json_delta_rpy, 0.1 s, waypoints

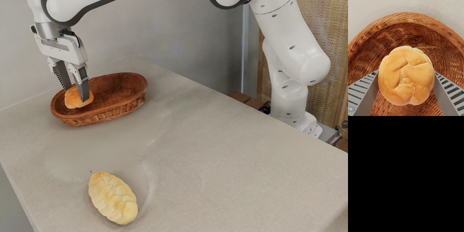R 539 -420 78, -1 1 -100, 21 -98 -1, 77. Camera 800 498 553, -47 -69 -56, -78 62 -11

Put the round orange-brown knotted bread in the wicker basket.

{"arm": {"position": {"x": 1.6, "y": -1.2, "z": -42.0}, "rotation": {"roll": -0.7, "pitch": -0.3, "yaw": 0.7}, "grip": 0.88}}
